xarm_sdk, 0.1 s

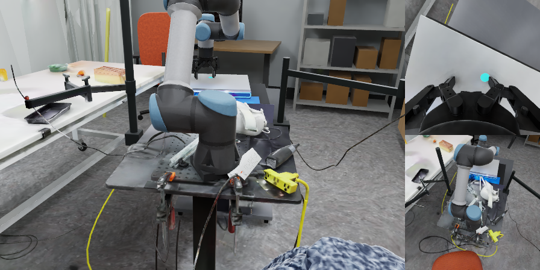R 709 -218 119, 8 -1 -100, 1 -100 1, 85. Camera -928 379 534, 87 -31 -39, -34 -94 0
arm.set_servo_cartesian([709.4, -217.5, 118.6, 179.6, -4.7, 0.6])
arm.set_gripper_position(850)

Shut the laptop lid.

arm.set_servo_cartesian([707.5, -215.9, 112.9, 179.9, -4.1, 0.7])
